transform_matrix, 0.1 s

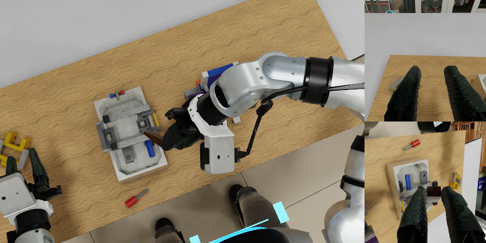R 237 32 225, -7 63 -77, 12 77 63, 15. L 312 271 204, 95 -2 -31, -2 -100 0, 25. Camera 85 78 951, 24 -10 -97, -38 -92 0
right matrix: -0.991 0.116 -0.066 0.237 0.048 0.772 0.634 0.032 0.125 0.625 -0.770 0.225; gripper: 0.015
left matrix: 0.314 -0.023 0.949 0.312 -0.005 -1.000 -0.022 0.271 0.950 0.002 -0.314 0.204; gripper: 0.025

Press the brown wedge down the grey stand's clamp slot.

right matrix: -0.942 0.327 -0.073 0.252 0.195 0.712 0.675 0.042 0.272 0.622 -0.734 0.236; gripper: 0.000
left matrix: 0.312 -0.023 0.950 0.312 -0.004 -1.000 -0.022 0.271 0.950 0.003 -0.312 0.204; gripper: 0.026
